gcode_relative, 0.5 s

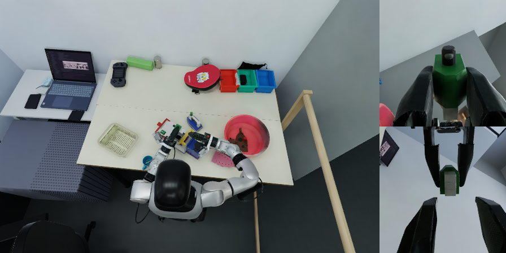R 289 -40 220, 25 96 11, -53 4 84, 33. L 314 26 228, 75 -43 51, -55 2 83, 24. Camera -127 -45 1083, 47 1 -88, 6 -100 2

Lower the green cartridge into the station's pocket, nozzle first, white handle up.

T1 G91 G1 X8.8 Y38.2 Z2.1 A-1.5 B0.5 C3.0 S29.8
T2 G91 G1 X0.0 Y0.0 Z0.0 A0.0 B0.0 C0.0 S10.5
